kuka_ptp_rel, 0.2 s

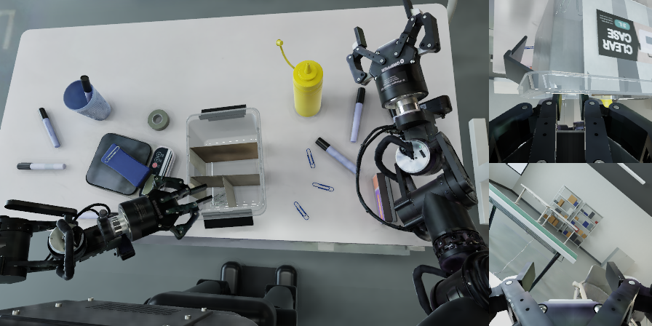R joints 34 -27 39 49 22 27 17, 586 -313 266, 97 22 6, 13 -77 62, 87. L joints -37 34 3 -109 -51 1 -21, 275 19 129, 44 -72 -53, 85 52 0, 23. Camera 161 -193 851, 24 17 -95, 7 -98 -16

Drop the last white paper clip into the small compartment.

L: PTP_REL {A1 -0.53, A2 1.99, A3 -0.29, A4 -2.37, A5 -0.55, A6 0.68, A7 0.02}
L: GRIP(24.1)
